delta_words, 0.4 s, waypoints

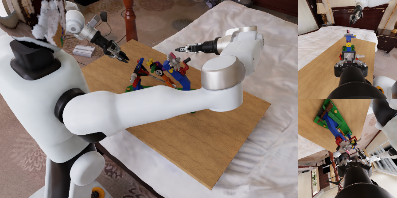R 133 581 903, -74 42 52, -66 -34 -67, 31. L -106 693 981, 78 61 -16, -21 0 -98, 22. Camera 1003, 0 70 72, 100 0 0

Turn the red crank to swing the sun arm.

R right 80 down 36 near 36 tipnear 5 cw 20 tipleft 16 close 1 L right 0 close 1
